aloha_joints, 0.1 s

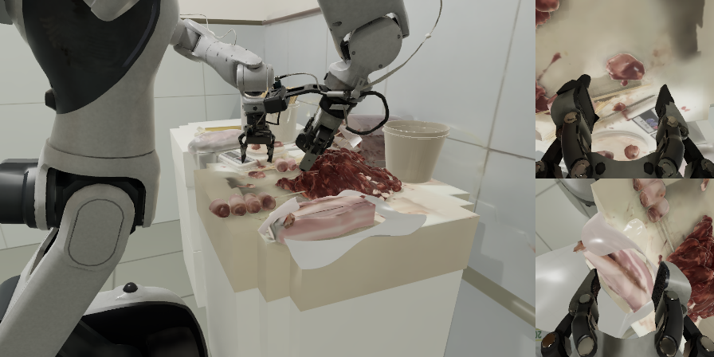R joints 49 -43 -73 -101 -102 -29 -50, 321 -261 163, -26 39 -88, 49 84 22, 67. L joints 14 -57 7 -97 40 -43 -62, 350 109 51, -1 -5 -100, -92 39 -1, 71. Camera 14 -831 355, 35 87 -34, 93 -37 0
[0.238, -0.995, 0.126, -1.691, 0.699, -0.746, -1.075, 0.59, 0.850, -0.752, -1.282, -1.759, -1.778, -0.504, -0.880, 0.56]

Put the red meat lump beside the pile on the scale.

[0.243, -1.055, 0.177, -1.646, 0.727, -0.717, -1.082, 0.60, 0.850, -0.752, -1.282, -1.759, -1.778, -0.504, -0.880, 0.56]
